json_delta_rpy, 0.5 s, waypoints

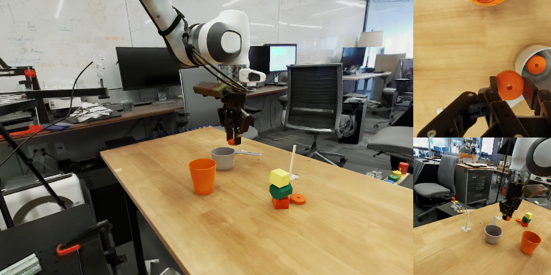R 610 172 121, -1 1 -100, 3 100 1, 36. Camera 198 -342 337, 50 81 -30, 84 -54 -5

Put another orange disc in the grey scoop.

{"arm": {"position": {"x": 7.4, "y": 59.5, "z": -20.1}, "rotation": {"roll": -1.2, "pitch": -0.2, "yaw": -1.1}, "grip": 0.00}}
